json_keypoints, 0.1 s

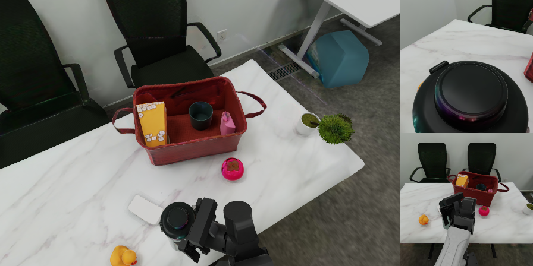R 234 -20 141, 85 35 -41, 33 -94 -11, 68. Camera 158 5 775, 33 -39 -86, -76 -65 0
{"arm": {"points": [132.8, -61.8, 189.3, 219.8, 21.0, 145.6, 248.8, -61.8, 135.5]}}

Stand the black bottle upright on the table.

{"arm": {"points": [139.3, -63.8, 196.8, 237.9, -1.3, 159.9, 254.7, -47.1, 159.5]}}
